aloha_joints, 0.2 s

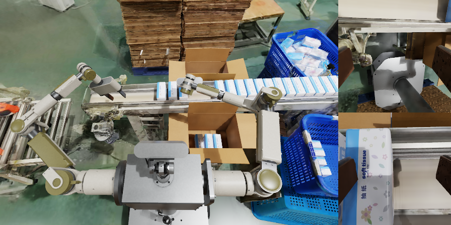R joints 1 77 -79 -118 -81 -112, 665 -136 98, 51 -4 -86, 0 -100 5, 84. L joints -13 41 -92 -109 81 -45, 541 309 146, 10 -33 -94, 1 -94 33, 83. Camera -143 -34 1091, 52 2 -86, 1 -100 -2
[-0.224, 0.716, -1.612, -1.895, 1.420, -0.790, 0.99, 0.021, 1.347, -1.385, -2.059, -1.416, -1.955, 1.00]

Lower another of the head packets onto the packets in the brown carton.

[-0.224, 0.716, -1.612, -1.895, 1.420, -0.790, 1.00, 0.007, 1.334, -1.405, -2.080, -1.403, -1.944, 1.00]
